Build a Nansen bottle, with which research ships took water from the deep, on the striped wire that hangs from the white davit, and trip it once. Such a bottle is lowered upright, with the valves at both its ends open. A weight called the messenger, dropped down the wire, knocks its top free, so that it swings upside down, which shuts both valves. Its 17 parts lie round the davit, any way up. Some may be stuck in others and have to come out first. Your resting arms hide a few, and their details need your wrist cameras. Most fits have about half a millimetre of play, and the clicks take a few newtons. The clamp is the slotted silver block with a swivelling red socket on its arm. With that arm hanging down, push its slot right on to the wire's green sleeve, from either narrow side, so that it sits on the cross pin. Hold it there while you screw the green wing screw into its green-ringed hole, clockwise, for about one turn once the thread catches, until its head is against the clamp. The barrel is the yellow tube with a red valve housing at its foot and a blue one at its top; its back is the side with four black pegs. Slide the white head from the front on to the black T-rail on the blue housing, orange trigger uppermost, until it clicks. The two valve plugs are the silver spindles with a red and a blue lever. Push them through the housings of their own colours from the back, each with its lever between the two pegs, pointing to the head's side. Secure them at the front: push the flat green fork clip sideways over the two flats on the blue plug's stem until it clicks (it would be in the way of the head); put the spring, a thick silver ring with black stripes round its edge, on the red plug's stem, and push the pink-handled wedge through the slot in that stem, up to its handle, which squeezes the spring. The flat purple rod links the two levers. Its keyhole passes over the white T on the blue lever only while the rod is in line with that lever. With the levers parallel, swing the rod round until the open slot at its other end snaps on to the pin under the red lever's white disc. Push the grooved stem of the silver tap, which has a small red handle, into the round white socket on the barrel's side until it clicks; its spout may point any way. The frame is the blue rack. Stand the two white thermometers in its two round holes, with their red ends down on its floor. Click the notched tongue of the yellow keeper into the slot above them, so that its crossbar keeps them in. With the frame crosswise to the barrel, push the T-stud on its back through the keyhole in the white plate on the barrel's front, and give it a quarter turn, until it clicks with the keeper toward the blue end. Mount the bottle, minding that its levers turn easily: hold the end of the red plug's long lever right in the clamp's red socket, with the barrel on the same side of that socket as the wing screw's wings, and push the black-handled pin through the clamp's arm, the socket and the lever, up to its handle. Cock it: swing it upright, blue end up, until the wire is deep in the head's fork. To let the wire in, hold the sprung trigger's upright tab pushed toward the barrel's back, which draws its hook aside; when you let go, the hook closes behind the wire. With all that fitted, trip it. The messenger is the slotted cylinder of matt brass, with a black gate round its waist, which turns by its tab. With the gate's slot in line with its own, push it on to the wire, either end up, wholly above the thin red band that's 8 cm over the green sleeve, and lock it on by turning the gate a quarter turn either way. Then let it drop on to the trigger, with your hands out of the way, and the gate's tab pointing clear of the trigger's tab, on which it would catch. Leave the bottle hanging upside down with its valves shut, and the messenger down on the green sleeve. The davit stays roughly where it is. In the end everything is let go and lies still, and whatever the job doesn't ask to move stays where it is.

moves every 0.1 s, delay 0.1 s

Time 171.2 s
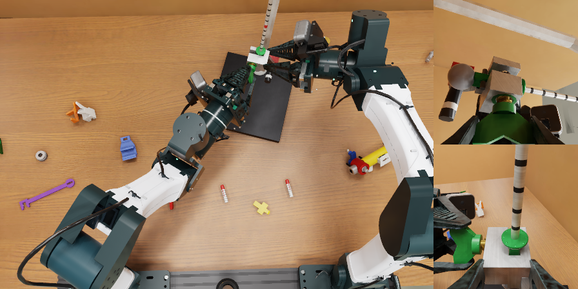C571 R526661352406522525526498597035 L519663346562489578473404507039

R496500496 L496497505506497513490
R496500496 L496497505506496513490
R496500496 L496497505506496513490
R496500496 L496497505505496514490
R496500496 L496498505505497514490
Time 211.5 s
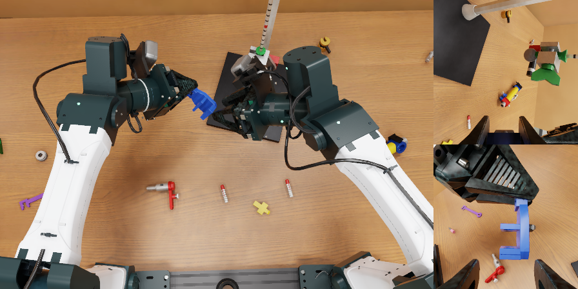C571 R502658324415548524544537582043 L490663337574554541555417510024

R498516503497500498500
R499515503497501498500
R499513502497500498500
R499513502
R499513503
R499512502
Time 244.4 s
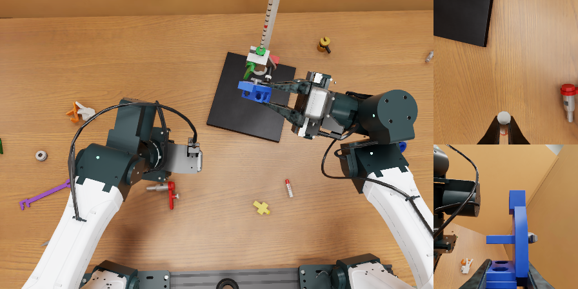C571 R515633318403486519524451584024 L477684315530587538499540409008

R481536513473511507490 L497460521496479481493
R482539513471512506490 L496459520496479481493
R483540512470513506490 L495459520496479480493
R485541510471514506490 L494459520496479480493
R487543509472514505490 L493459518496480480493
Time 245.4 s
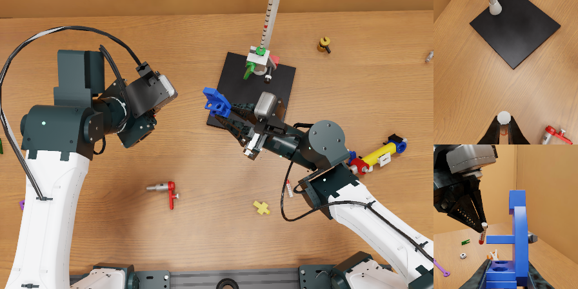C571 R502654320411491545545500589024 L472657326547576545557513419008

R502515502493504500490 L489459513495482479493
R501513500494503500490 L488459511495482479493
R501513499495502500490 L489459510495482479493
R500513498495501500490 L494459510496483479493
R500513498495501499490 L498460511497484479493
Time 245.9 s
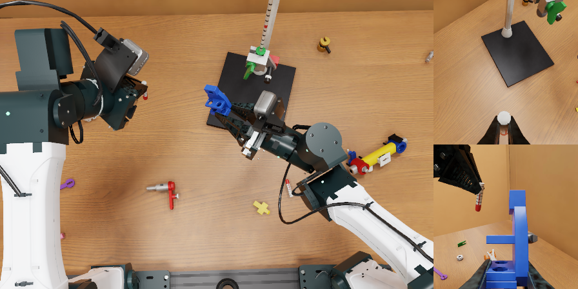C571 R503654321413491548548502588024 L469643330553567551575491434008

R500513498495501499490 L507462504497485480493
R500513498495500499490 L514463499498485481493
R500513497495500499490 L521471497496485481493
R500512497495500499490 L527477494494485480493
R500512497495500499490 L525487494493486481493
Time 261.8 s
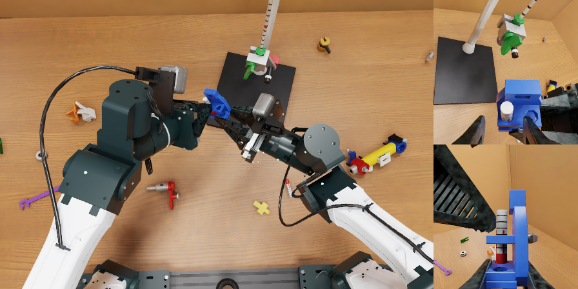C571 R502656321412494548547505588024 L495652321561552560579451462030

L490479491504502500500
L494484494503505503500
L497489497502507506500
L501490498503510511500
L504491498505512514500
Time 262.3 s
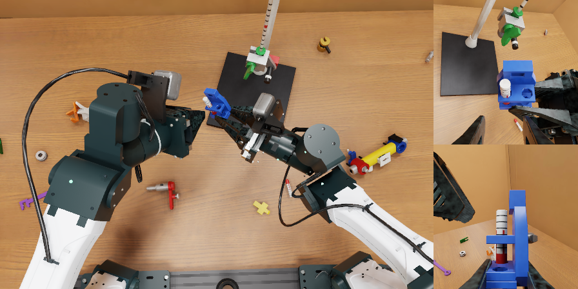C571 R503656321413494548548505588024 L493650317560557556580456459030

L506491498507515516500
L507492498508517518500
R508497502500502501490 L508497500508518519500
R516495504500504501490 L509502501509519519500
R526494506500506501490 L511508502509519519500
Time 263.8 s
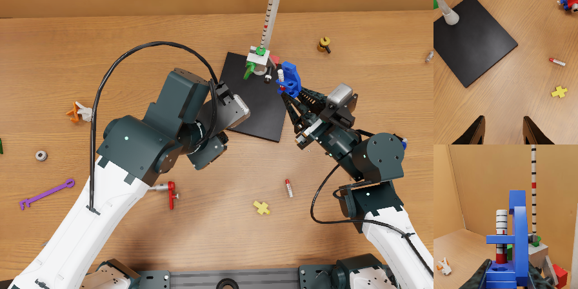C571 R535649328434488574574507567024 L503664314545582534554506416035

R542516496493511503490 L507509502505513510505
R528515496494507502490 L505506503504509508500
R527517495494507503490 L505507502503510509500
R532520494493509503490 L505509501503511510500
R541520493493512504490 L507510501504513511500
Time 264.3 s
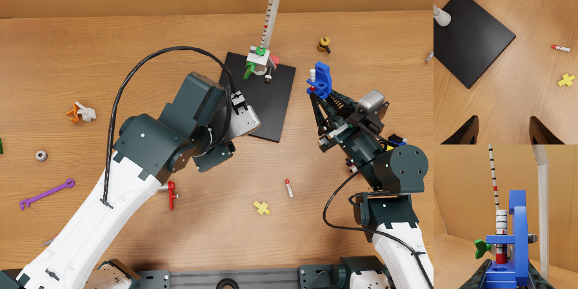C571 R550649327447487584584511554024 L506668312540586531540514409040

R527518494494508503490 L505505503504509507500
R526518494494508503490 L505505502504510508500
R532521495494510503490 L505508501504511509500
R539520494494512503490 L507511500503513510500
R539518498495513503490 L506512500503514511500
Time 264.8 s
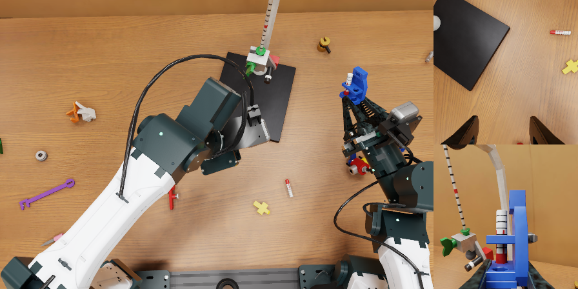C571 R566650325464486592592513537024 L508672311535589529525521406040

R539515501495513502490 L506513499503514512500
R540515503495513502490 L506512499503515511500
R542511505496513501490 L506511499503514511500
R542508507497513500490 L505510500503514511500
R543500507500513498490 L506510499503514511500
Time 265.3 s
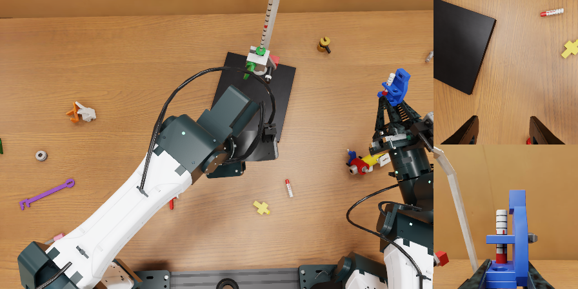C571 R583652326484488598597515517024 L511678309527593525504525403040

R531496505501510497490 L504506502503511508500
R533498505500510497490 L505505501503511507500
R538502505498511497490 L505506501503512508500
R546504506498514497490 L506509499503514510500
R532504504498510498490 L504507500502511508500
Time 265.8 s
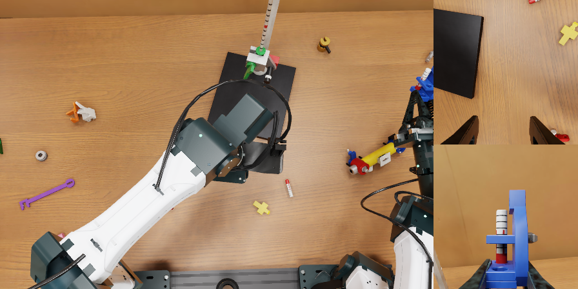C571 R598650328500488599599513502024 L513682307521595524486527405040

R532504502498510498490 L504506500502511508500
R538504500498511497490 L504507500502512508500
R547505500498513497490 L506510499502513510500
R533505500498509497490 L504507500502510507500
R532505498498509498490 L504506500502510508500
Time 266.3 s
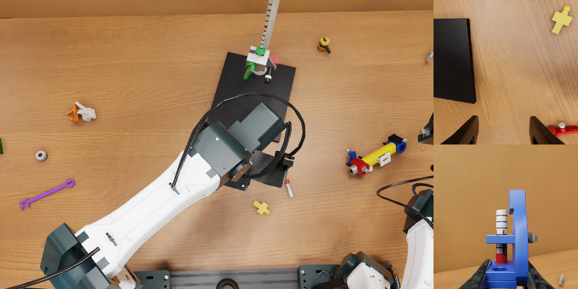C571 R612651328514489598599511487024 L515686305515596523470527409040

R537505496498510497490 L503507500502512508500
R546506495497512497490 L505510498501514510500
R533507497497509498490 L503507500501511508500
R532506494498509498490 L504508499501511508500
R536506492498510497490 L504507499502512509500
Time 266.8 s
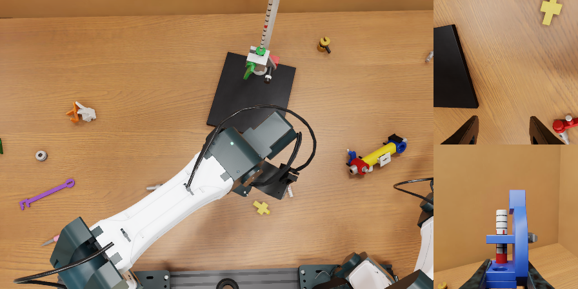C571 R625652327526490596597509475024 L516689304509597523455525414040

R543508490497511498490 L505509498502514510500
R542510489497511498490 L505512497502517512500
R541509488497511498490 L505513496502519514500
R532508490497509498490 L508515495502521515500
R525508492497507499490 L511515496502522515500
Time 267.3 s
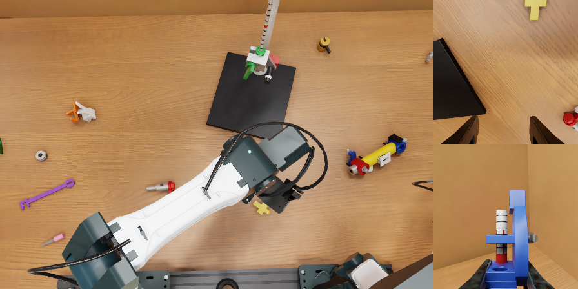C571 R640654322539492592592506461024 L518694300500597524434518427040

R515506495498504499490 L520514498504522514500
R509505497498502499490 L528514499506522513500
R506505498 L535515498508521512500
R505505498 L536516497508519511500
R505505499 L533512500508515508500
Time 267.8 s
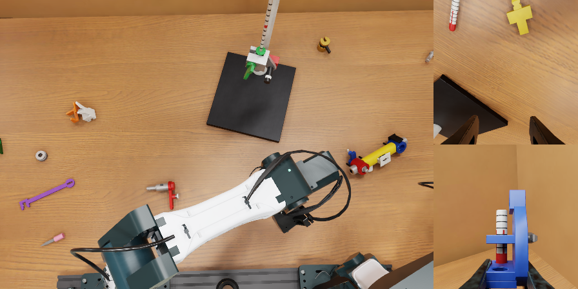C571 R643655321542492590591505458024 L529702296491595530414508450040

R504505499 L534513499508513507500
R504505499 L535514497509513507500
R504505499 L536516495509513507500
R504505499 L531519495508512506500
R504506499 L526517499507509505500
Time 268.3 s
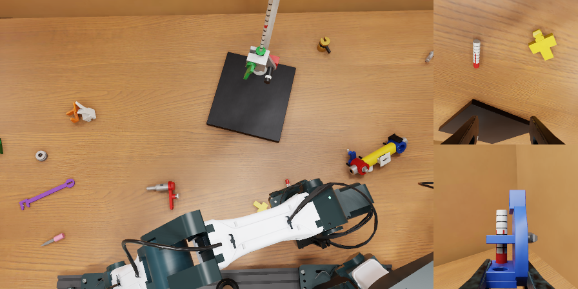C571 R643655321542492590591505458024 L542709291489591541406504467040

R502504500 L521515501506508505500
R501503500 L517512502505506503500
R500502500 L514511503504505503500
R500502500 L511510503504504502500
R500503500 L511511504503503502500
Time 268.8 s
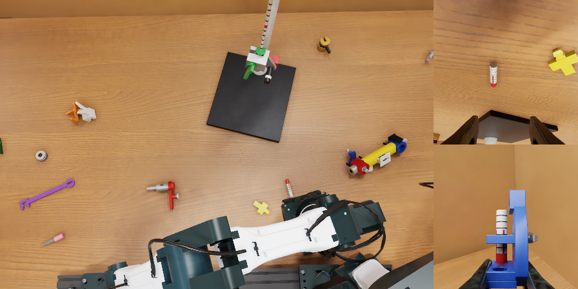C571 R644656321543493590590505458024 L547714290489588546403501475040

R500503500 L509510503503503503500
R500503500 L507509503502503503500
R500504500 L505508505
R500504500 L504507508
R499504500 L502509509
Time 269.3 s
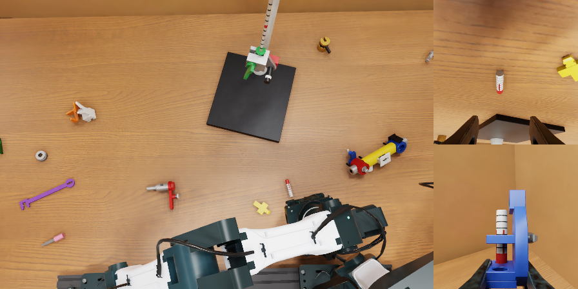C571 R644655321543492590591504458024 L550716290490587548403501478040

R499504500 L499509507
R499504500 L497509505500499503500
R499504500 L497509505500499503500
R500504500 L497509505500499503500
R500504500 L497509505500500503500
R499504500 L497508505500499503500
R499504500 L497508505500499503500
R500504500 L497508505500499503500
R500504500 L497508505500499503500
R499504500 L497508505500499503500
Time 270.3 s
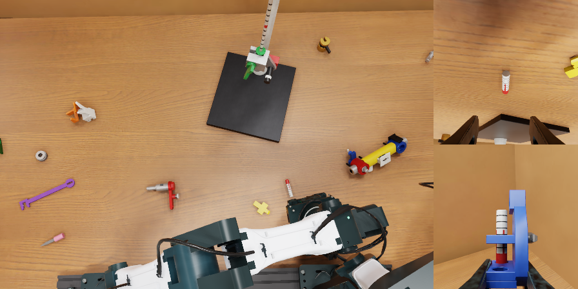C571 R644655321543492590591504458024 L550717290490587548402501479040

R500504500 L498506505
R500504500 L500501505
R499504500 L501498505
R499504500 L501497503
R499504500 L501498502
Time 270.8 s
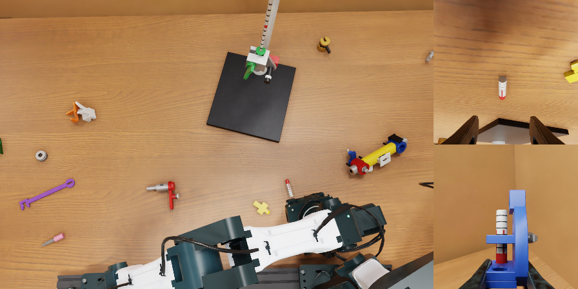C571 R644655321543492590591504458024 L550719291489587548402499478040

R499504500 L501498502
R499504500 L501498502
R499504500 L501498502
R499504500 L501498502
R499504500 L501498502
R500504500 L501498502
R500504500
R500503500
R500502499
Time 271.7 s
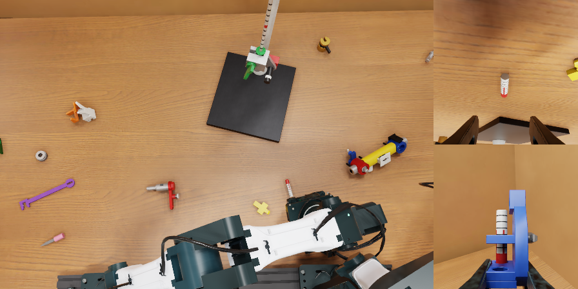C571 R644656321543493590591504458024 L550719292489587548403500478040

R500502499
R500502499 L499504501
R500502499 L499508503
R500502499 L498517507
R499502500 L497523510
R499502500 L493523507
L490523504499502504500
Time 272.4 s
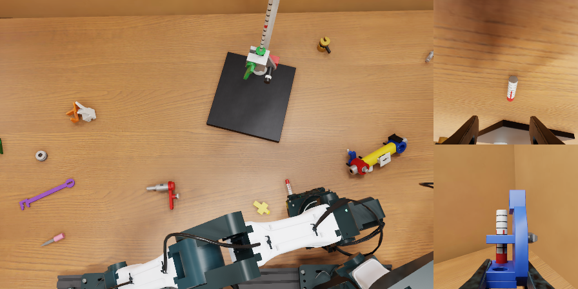C571 R644656321543493590590504458024 L551723295490587549403502477040

L492520503499502503500
R499502500 L493519503
L492517502
L492516501
L493515501
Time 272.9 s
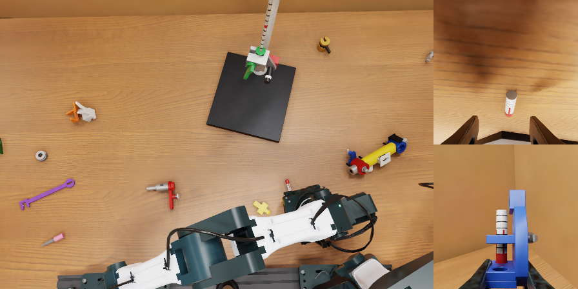C571 R644657321543493590590505458024 L550727297490587549402501478040

L493515502
L492514501
L492513500
L493513500
L494511499
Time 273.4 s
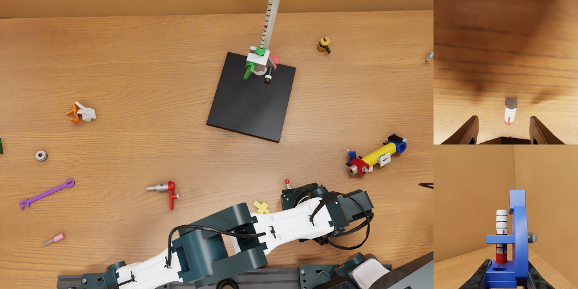C571 R644657321543493590590505458024 L550729299490587549402501478040

L493510498
L493509497
L493509497
L494508497
L494508497
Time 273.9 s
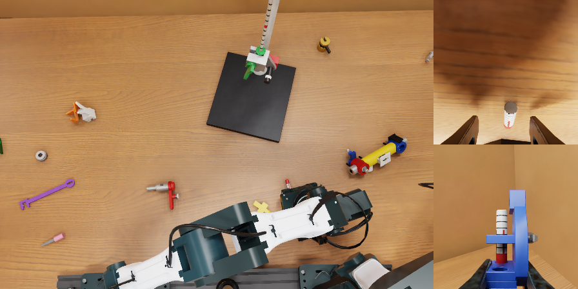C571 R644657321543493590590505458024 L549730299490587549402500478040

L494507497
L494507497
L494507497
L494507497
L494507497
L496505498
L498503499
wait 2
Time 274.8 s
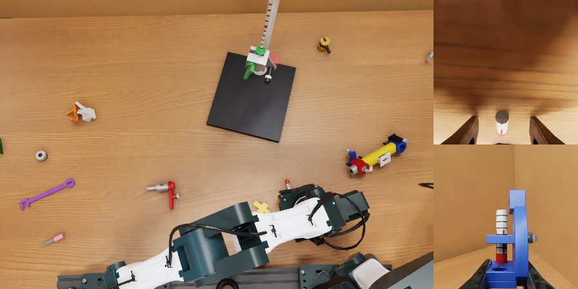C571 R644657321543493590590505458024 L548731299488587548402499479040

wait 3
L499502499500500500460
L499502498500500500460
L500501497499500500486
L500501496498500500493
L501501496498500499493
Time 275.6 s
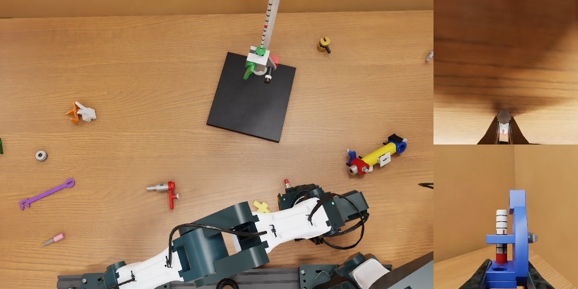C571 R644657321543493590590505458024 L548731299488586550402499479008

L501501496498500499493
L501501496
L501502496
L501502496
L500502496
L500501496
L501501496
L501502496
L501501496
L505490498499500497493
L509479499499500496493
L508476499499499495493
L509472499499499494493
L510466500499497492493
L510459502499495490493
L511452506500491486493
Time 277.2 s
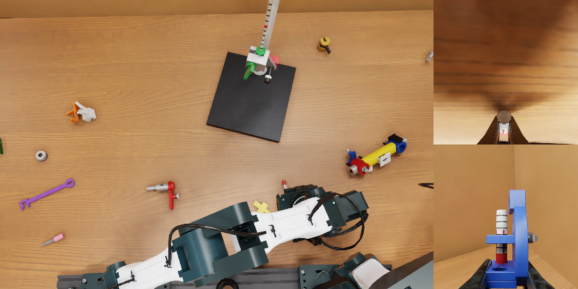C571 R644657321543493590590505458024 L546729298485587548403496478008

L510450508500488483493
L508450510499485480493
L506451510498482479493
L504451510498480478493
L504451510498479477493
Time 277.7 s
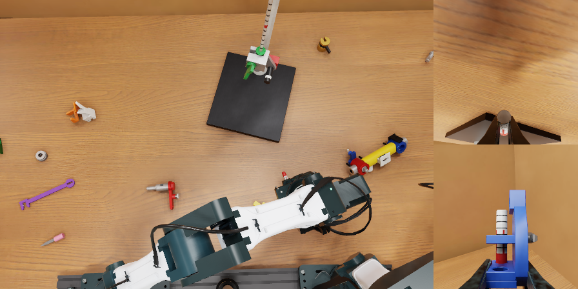C571 R644657321543493590590505458024 L545718303490589545408510461008

L503451509497479476493
L502450508497478476493
L501449507497478476493
L501449507497478476493
L500449506497478476493
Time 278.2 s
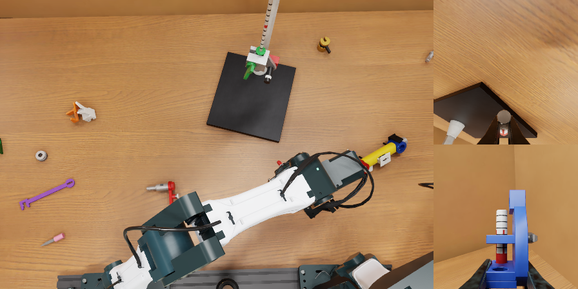C571 R644657321543493590590505458024 L541707308497591541426526438008

L498449506497478476493
L497448505497478476493
L496448505496479476493
L496448504496479476493
L495447503496479476493
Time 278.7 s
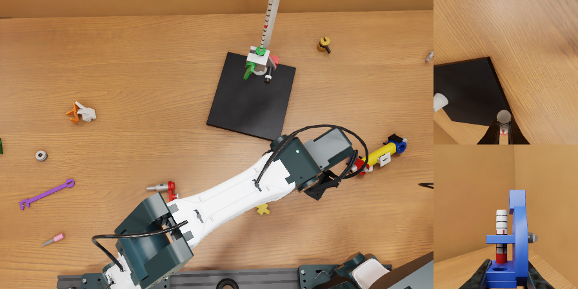C571 R644657321543493590590505458024 L537695311506592538451536420008

L494447502496479476493
L493446501496479475493
L492446500496478475493
L491447499495479476493
R490497504500497501490 L490448498495479476493
